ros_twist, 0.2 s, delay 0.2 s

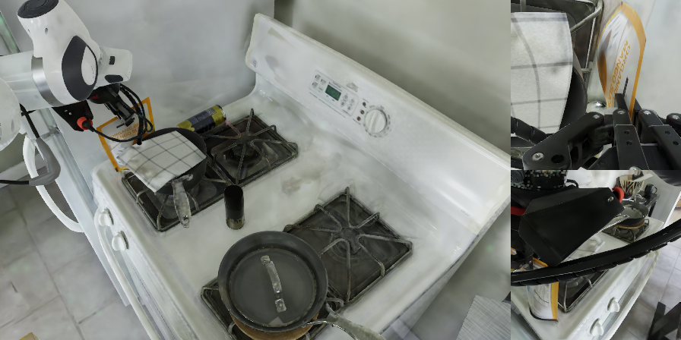R 525 449 168, 28 13 -95, -10 99 11, 6. Camera 288 -301 791, 44 51 -74, 76 -65 0

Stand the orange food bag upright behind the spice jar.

twist: {linear: {x: 0.009, y: 0.010, z: 0.240}, angular: {x: 0.00, y: 0.00, z: 0.00}}
gripper: {position: 0.000}
